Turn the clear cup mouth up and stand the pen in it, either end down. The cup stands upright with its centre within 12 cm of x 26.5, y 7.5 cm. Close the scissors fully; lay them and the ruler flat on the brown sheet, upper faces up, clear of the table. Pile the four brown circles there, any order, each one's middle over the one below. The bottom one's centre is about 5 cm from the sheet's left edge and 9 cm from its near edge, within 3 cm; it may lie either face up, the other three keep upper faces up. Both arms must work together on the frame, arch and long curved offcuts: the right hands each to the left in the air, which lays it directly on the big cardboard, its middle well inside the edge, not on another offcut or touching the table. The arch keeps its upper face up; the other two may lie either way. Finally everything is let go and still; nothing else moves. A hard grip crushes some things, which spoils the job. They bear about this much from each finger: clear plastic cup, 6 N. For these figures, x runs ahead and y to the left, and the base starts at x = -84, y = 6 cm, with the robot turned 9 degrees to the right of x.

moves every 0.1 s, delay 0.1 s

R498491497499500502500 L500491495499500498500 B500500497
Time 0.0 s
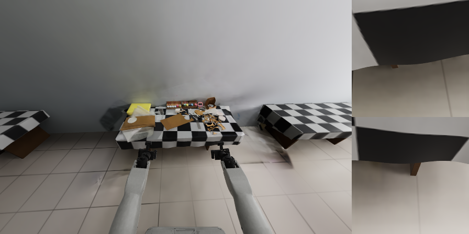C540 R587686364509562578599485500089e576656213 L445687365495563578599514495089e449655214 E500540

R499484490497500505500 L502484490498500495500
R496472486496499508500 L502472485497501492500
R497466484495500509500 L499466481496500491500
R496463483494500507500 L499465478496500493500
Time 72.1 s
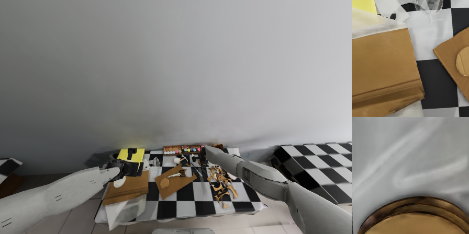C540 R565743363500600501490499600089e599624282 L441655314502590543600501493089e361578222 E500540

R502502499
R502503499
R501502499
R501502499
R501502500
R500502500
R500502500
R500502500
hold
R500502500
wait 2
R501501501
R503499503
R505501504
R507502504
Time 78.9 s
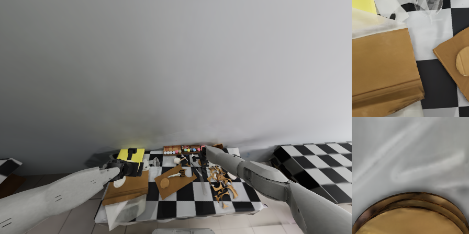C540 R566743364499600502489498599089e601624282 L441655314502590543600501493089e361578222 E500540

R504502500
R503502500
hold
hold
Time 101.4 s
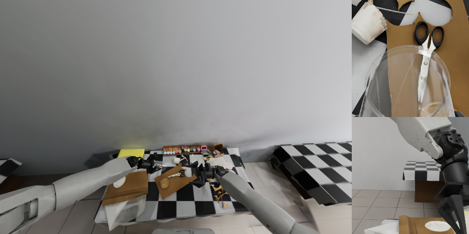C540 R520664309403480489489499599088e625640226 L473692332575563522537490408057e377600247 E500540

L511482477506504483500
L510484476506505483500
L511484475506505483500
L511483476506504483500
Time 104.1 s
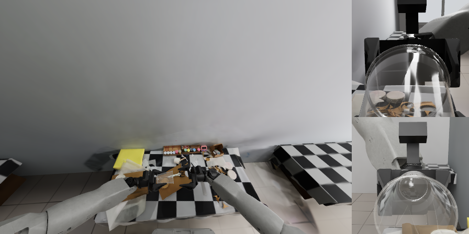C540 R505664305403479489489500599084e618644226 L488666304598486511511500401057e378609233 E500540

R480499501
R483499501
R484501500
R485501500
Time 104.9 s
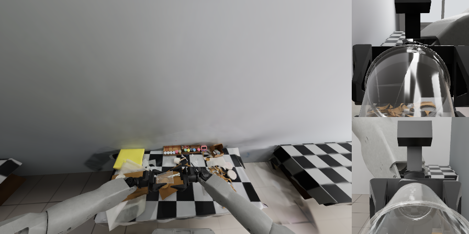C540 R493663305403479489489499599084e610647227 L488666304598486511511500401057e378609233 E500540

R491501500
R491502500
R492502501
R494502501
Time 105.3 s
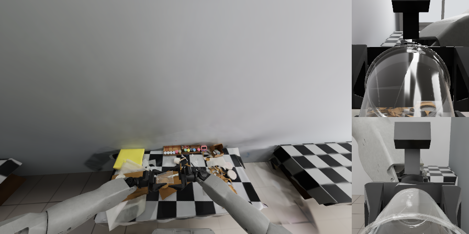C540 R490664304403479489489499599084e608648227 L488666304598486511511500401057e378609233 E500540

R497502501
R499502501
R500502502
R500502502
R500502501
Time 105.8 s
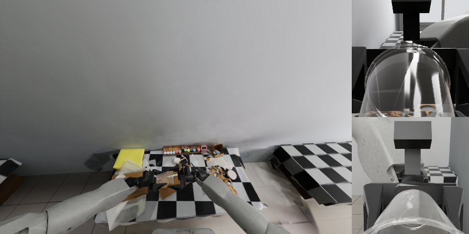C540 R489664304403479489489499599084e607649227 L488666304598486511511500401057e378609233 E500540

hold
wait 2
R500501500500500500495
R500501500500500500495
R500501500500500500495
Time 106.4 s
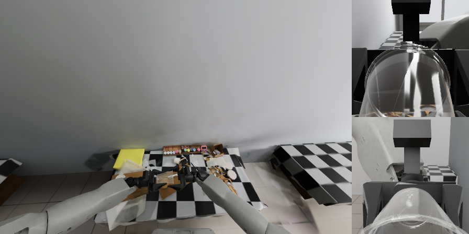C540 R489664304403479489489500599079e607649227 L488666304598486511511500401057e378609233 E500540

R500501500500500500495
R500501500500500500495
R500501500500500500495
R500501500500500500495
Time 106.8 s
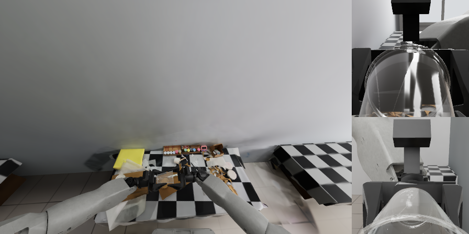C540 R489664304403479489489500599073e607649227 L488666304598486511511500401057e378609233 E500540

R500502500500500500495
R500502500500500500495
R500501500500500500495
R500501500500500500495
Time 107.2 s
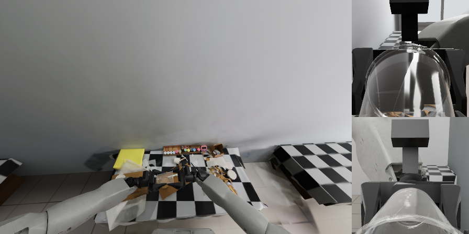C540 R489664304403479490489500599065e607649227 L488666304598486510511501401057e378609233 E500540

R500501500500500500495
R500501500500500500495
R500502500500500500495
hold
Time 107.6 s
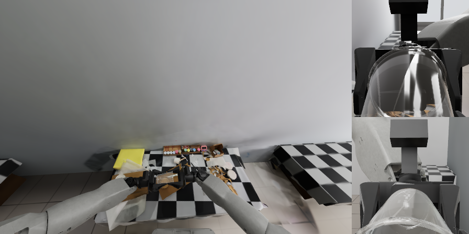C540 R489664304403479490489500599059e607649227 L488666304598486510511501401057e378609233 E500540

hold
hold
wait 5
L500501500500500500523
L500501500500500500523
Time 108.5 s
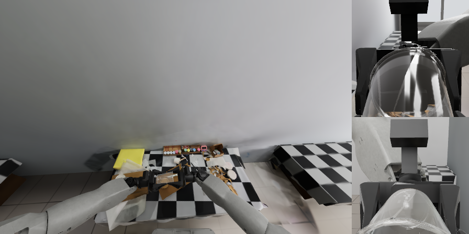C540 R489664304403479490489500599058e607649227 L488666304598486511511501401066e378609233 E500540

L500501500500500500514
hold
hold
hold
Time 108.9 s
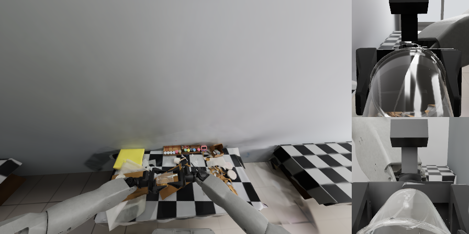C540 R489664304403479490489500599058e607649227 L488666304598486511511501401079e377608233 E500540

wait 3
L486502499
L472503498
L462506499
L459507501e493495484
L461507500e495499482
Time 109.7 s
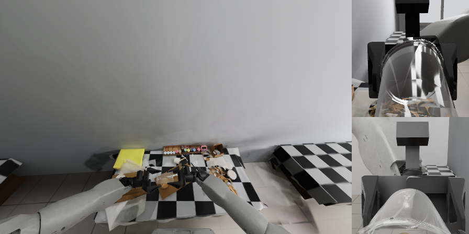C540 R489664304403479490489500599058e607649227 L476667304599486510510501401079e375605230 E500540

L474507497
R507500500500500503500 L480514500496495506500
R514500501499500507500 L483515505494492511500
R521502505498500512500 L481513512494490513500
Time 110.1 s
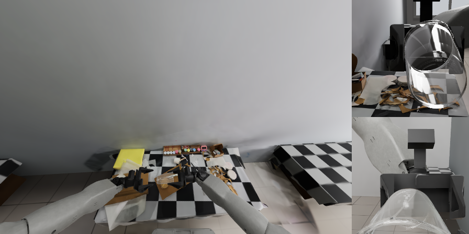C540 R491663304404474488488499599058e607649227 L467670307598493518518498402079e372602226 E500540

R524505508498501514500 L480513515494489514500e491488488
R507516515497504504500 L483513515494490513500e494492489
R490524522495507494500 L487513511495491511500
R485523523495507491500 L493515503495494509500
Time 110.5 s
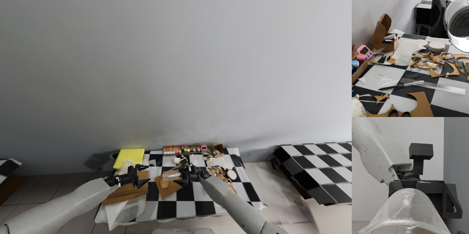C540 R496669310405468495494503600058e604650228 L459674315594513533534496406079e369598223 E500540

R484520524497507492500 L491512508495494508500
R484521526497507491500 L490512511495493509500
R484521525497506491500 L491510511496493509500
R485519522497505487500 L490511513496492511500
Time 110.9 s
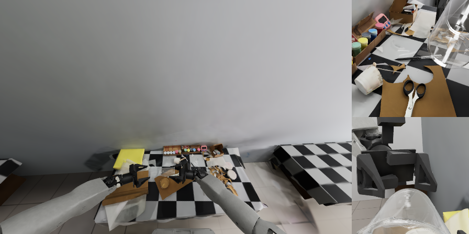C540 R490677319402480505504508600058e600650231 L456679318587526541544494410079e368595222 E500540

R485519522497505484500 L485513517495490514500
R486517522498505482500 L484513519494489514500
R486516524498505482500 L485512519494489513500
R486515523498505483500e491500514 L486513519494489513500
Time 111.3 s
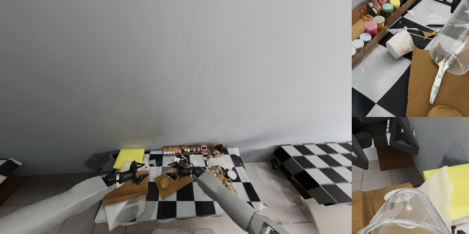C540 R484687327401506513514511598058e598650236 L449685325572546551559496419079e367593223 E500540

R486516523498505483500e488501514 L487513519494490514500
R484516520498504483500 L494507512497495508500
R484515520498504483500 L501500505
R487511520497504483500 L502500501
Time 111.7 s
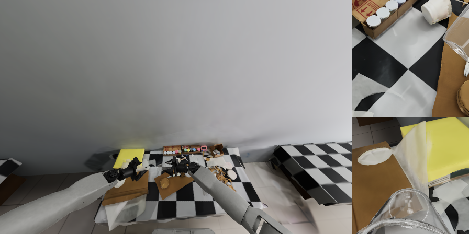C540 R478695334407532518522510597058e594649242 L444688330560558555567501426079e367593224 E500540

R489510518497503482500
R491510517497503482500
R490509517497503482500 L502501499
R489510517497503482500
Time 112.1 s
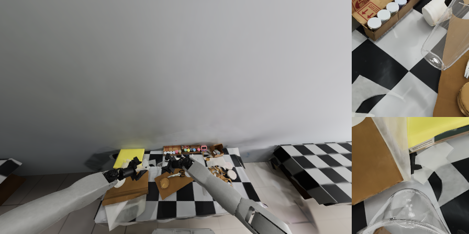C540 R476701340420556520529509595058e589647250 L444688330560558554567501426079e367593224 E500540

R489510516497502482500
R489509517497502483500
R489508518497503483500
R490508518497503482500
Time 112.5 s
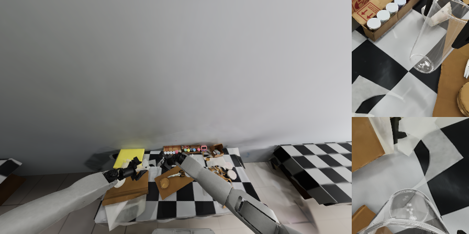C540 R473706346438576518535506594058e580644259 L444688330560558554567501425079e367593224 E500540

R489509517497503482500
R489509515497503482500
R490510514497503482500
R491517510497501486500
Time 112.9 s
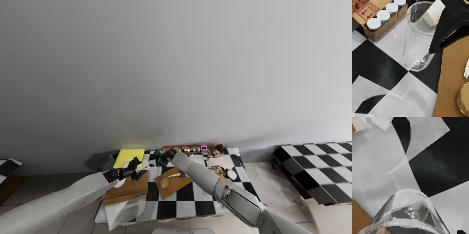C540 R470711350458590516539502592058e569640267 L444688330560558554567501425079e367593224 E500540

R493520509497500490500
R496518506497500493500
R499516504498500495500
R500513503499500496500
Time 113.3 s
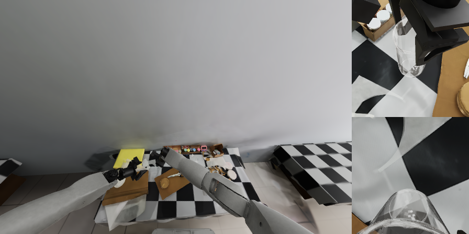C540 R468718352471595512540501592058e558636272 L444688330560558554567501425079e367593224 E500540

R500512502499500497500
R500510501499500497500
R498508501
R498504501
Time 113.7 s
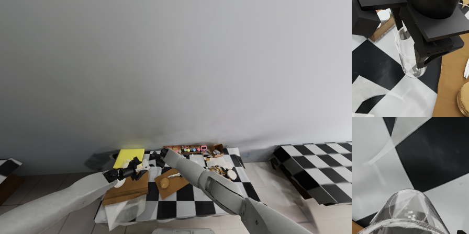C540 R469724352476596510540500592058e554634273 L444688330560558554567501425079e367593224 E500540

R499505501
R500507501
R500509501
R499505501e498497505
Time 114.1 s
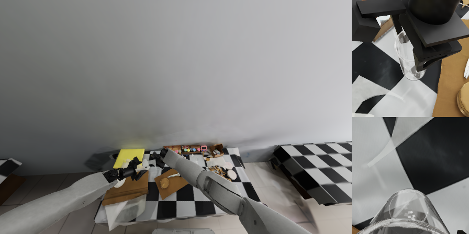C540 R469726352476596510540501592058e552634273 L444688330560558554567501425079e367593224 E500540

R499502501e500497505
R500499504
R502499506
R501499504
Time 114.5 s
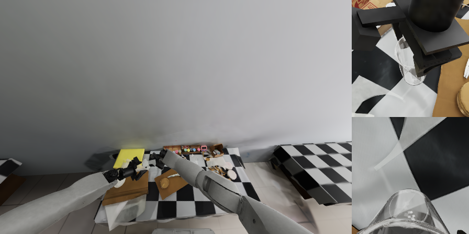C540 R468726352475596510539501592058e551633274 L444688330560558554567501425079e367593224 E500540

hold
hold
R501502501
R501502500
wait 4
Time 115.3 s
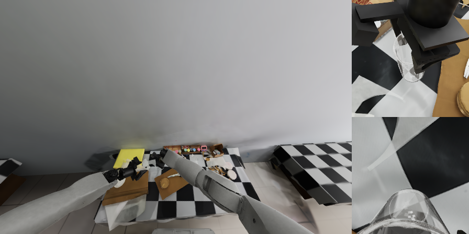C540 R468726352476596510539500592058e551633274 L444688330560558554567501425079e367593224 E500540

hold
R500501500500500499532
R500501500500500500532
R499501500500500500519
hold
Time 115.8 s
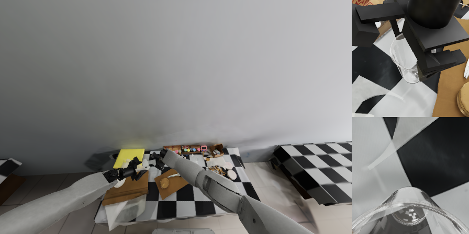C540 R468726352476597510539500592088e552633274 L444688330560558554567501425079e367593224 E500540

hold
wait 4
R500490500501500503500
R500479500502500506500
R509470501504502509500
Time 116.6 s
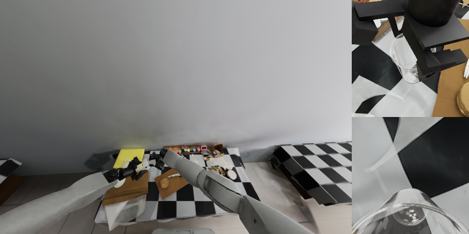C540 R466721353472595512539500592088e556634273 L444688330560558554567501425079e367593224 E500540

R522470502505504511500
R535487499503506509500
R543505498502508506500
R542512497501509504500
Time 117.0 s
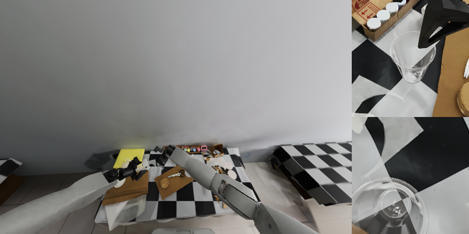C540 R477710357461590522547499588088e571639269 L444688330560558554567501425079e367593224 E500540

R538510495500508504500
R537508497500508503500
R535506499500508503500
R536506499499508501500
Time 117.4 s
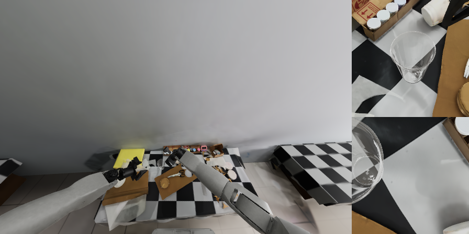C540 R489712357460588526556501583088e580643262 L444688330560558554567501425079e367593224 E500540

R539508499497509498500
R539508499496508497500
R537507499497508497500e519501493
R536506500497508497500
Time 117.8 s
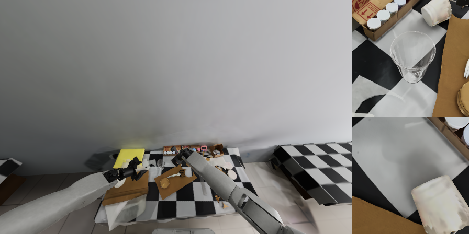C540 R504714358465589528565502576088e587644257 L444688330560558554567501425079e367593224 E500540

R538505501497508497500
R539506500494508495500
R538507499491508493500
R536505501491506492500e546461546
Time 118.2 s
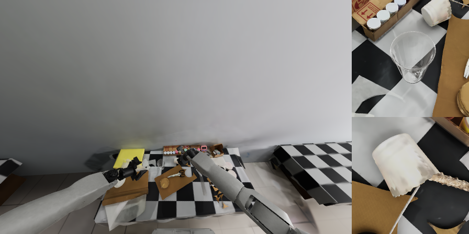C540 R515718353471593523573505569088e596641259 L444688330560558554566501425079e367593224 E500540

R551496518493510490500e543454551
R559495520491511488500e539448554
R551498514492509490500e531453546
R551501512490510489500e524453545
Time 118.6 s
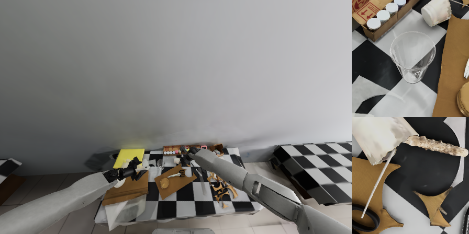C540 R527718357482597518579503562088e606629272 L444688330560558554567501425079e367593224 E500540

R549502512490510489500e516455542
R545502512491510490500e510460538
R534504514493507492500e500469531
R521506514495504494500e492480524
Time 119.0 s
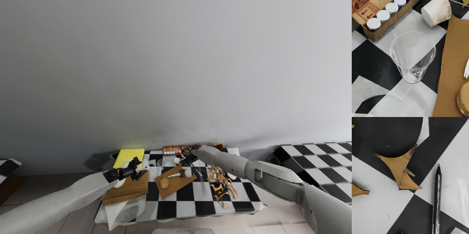C540 R540721356493600505585503553088e609619283 L444688330560558554567501425079e367593224 E500540

R508506512498501496500
R494506506498500499500
R490510496497499500500
R495512495497499499500
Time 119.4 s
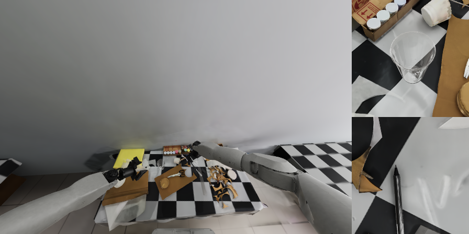C540 R542723361499600504585499552088e606614288 L444688330560558554567501425079e367593224 E500540

R498509498
R500509499498500499500
R499507500
R498503502
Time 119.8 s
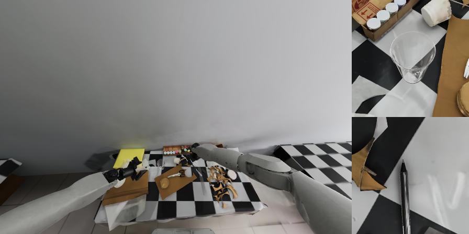C540 R544727360501600501585499552088e603615289 L444688330560558554567501425079e367593224 E500540

R496502499
R496501499
R497501499
R498501499
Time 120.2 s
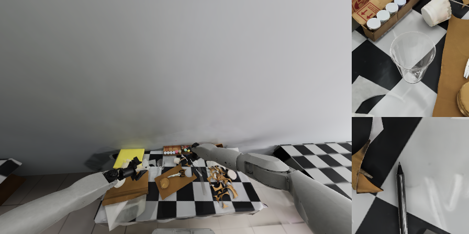C540 R543727360500600501585500552088e602615289 L444688330560558554567501425079e367593224 E500540

R498501499
R499502499
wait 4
R497508501499499499460
R493514501499499499460
R489521502499498499460
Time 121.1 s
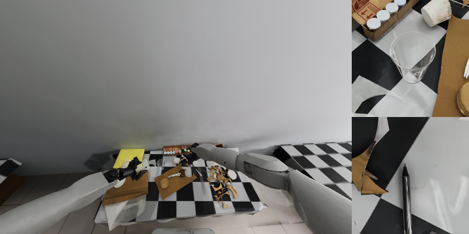C540 R543730360501600500585499553054e599616290 L444688330560558554567501425079e367593224 E500540

R488523502499498500470
R492516503501499499486
R496514501
R499515499
